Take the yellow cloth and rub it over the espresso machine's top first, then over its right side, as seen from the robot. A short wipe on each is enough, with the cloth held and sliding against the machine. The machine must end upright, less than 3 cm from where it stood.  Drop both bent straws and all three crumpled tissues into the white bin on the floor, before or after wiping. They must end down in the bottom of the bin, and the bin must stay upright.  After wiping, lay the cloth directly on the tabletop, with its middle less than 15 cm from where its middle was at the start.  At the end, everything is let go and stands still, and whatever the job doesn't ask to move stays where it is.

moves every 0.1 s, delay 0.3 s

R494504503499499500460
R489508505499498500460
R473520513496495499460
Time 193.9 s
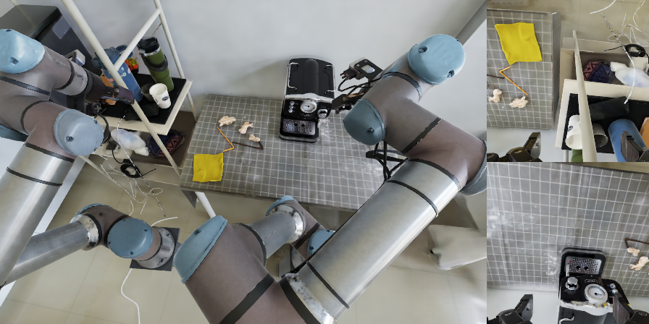C561 R576627364502588547400499506087 L397625378504587549400500508088

R459531520495493498490
R441544528492490498461
R428554534491487497476
R418560538490486497489
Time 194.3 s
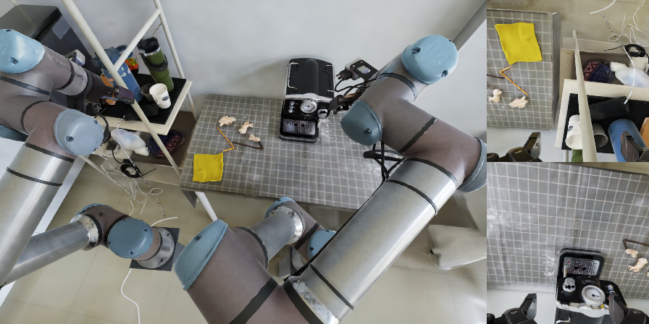C561 R572630366501589545400499504066 L397625378504587549400500508088

R412564540489485496494
R409566540489484496500
R408567541488484496500
R408567541488484496500
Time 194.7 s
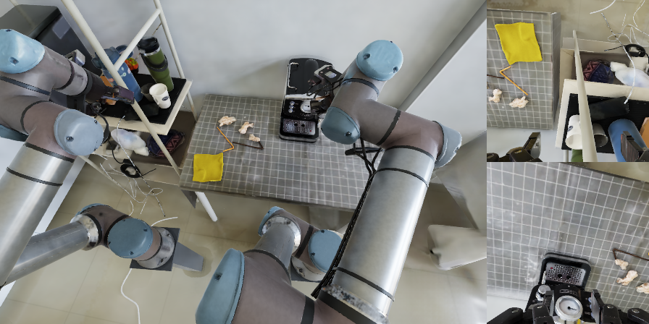C561 R556643374499592538400501493042 L397625378504587549400500508088

R408568541488484496500
R408567541489484496500
R407567541489484496500
R407567541489484496500
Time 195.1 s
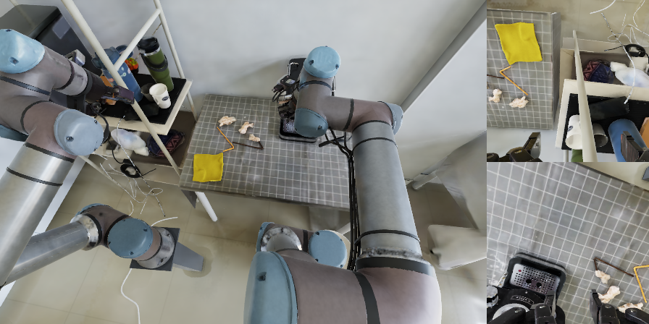C561 R534659384497596528402503479041 L397625378504587549400500508088

R407568541489484496500
R408568542488484496500
R408568542488484497500
R410567541488484497500
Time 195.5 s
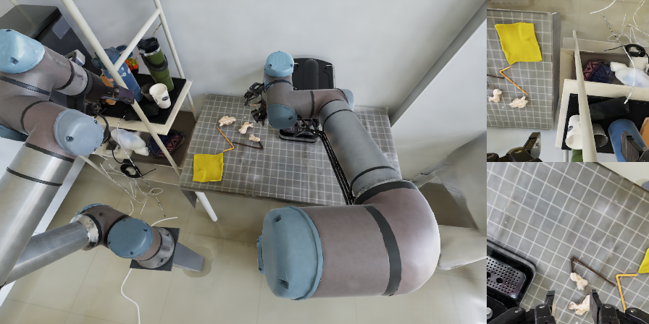C561 R512675394497598519406504466041 L397625378504587549400500508088

R411566540489484497500
R420560535490486497500
R429553531491487497500
R445542524493490498500
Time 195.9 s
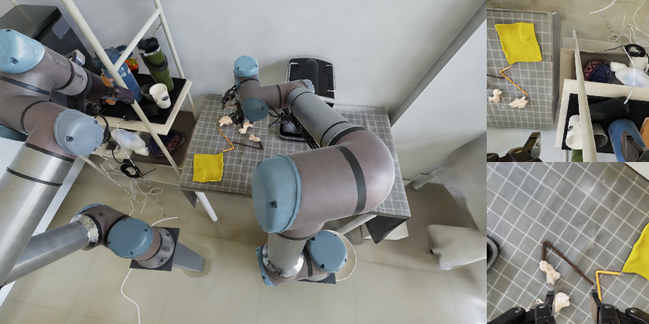C561 R493689404498599510411502455041 L397625378504587549400500508088

R459532518495492498500
R473521511497495499500
R484512506498497499500
R491507503
